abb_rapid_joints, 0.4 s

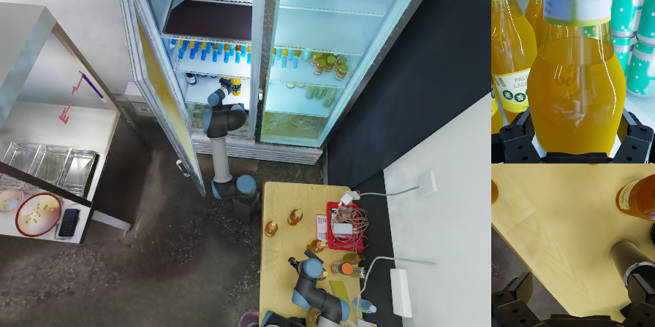R joints -204 -116 116 -89 -89 17, 100 -115 239, -3 -2 -100, 51 -86 0, 85. L joints -54 -46 94 -202 -126 16, 173 1185 128, 72 59 -35, 63 -77 0, 67. Camera -157 -30 1695, 12 35 -93, 95 -32 0
T_ROB_R: MoveAbsJ [-204.1,-116.0,116.5,-88.5,-89.4,16.8], vmax, fine, tool0;
T_ROB_R: g_MoveTo 84.9;
T_ROB_L: MoveAbsJ [-53.9,-46.4,94.5,-202.3,-125.7,15.9], vmax, fine, tool0;
T_ROB_L: g_MoveTo 67.4;

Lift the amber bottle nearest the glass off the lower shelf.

T_ROB_L: MoveAbsJ [-53.5,-48.0,94.7,-201.6,-126.2,15.6], vmax, fine, tool0;
T_ROB_L: g_MoveTo 27.1;
